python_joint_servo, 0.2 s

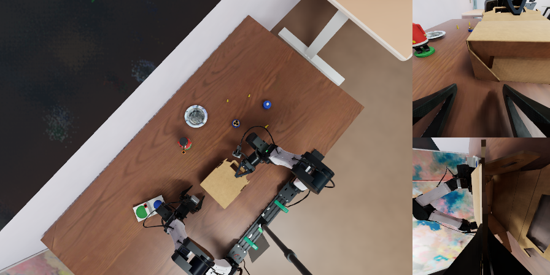R joints 1 97 30 -1 -74 22, 250 -90 93, 11 96 -27, -2 -27 -96, 3. L joints 1 124 59 -23 68 89, 336 105 29, 4 -93 -38, -100 -3 -3, 75. Camera 358 -5 1345, 10 -9 -99, -75 -66 -1
right.servo_j([0.016, 1.696, 0.531, -0.025, -1.287, 0.388])
right.gripper.move(0.003)
left.servo_j([0.011, 2.158, 1.033, -0.398, 1.188, 1.549])
left.gripper.move(0.075)

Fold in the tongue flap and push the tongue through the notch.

right.gripper.move(0.000)
left.servo_j([-0.012, 2.120, 1.009, -0.385, 1.213, 1.504])
